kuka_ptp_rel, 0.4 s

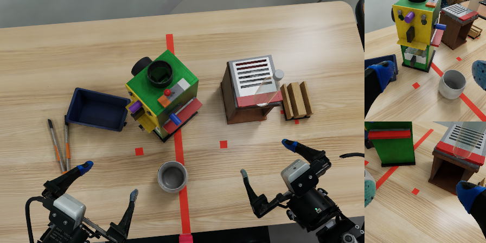R joints -44 30 12 114 18 23 -1, 231 -173 185, 81 42 -41, 48 -87 7, 94. L joints 47 -32 -9 119 -23 -27 -5, 215 122 221, 77 -58 -25, -59 -80 5, 94. Camera 149 0 813, 26 -3 -96, -10 -99 0

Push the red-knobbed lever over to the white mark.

R: PTP_REL {A1 5.70, A2 -1.03, A3 -4.22, A4 2.92, A5 0.84, A6 -1.45, A7 -5.53}
R: GRIP(41.1)
L: PTP_REL {A1 -9.92, A2 -3.87, A3 2.27, A4 -1.06, A5 -5.66, A6 -0.71, A7 10.16}
L: GRIP(39.2)
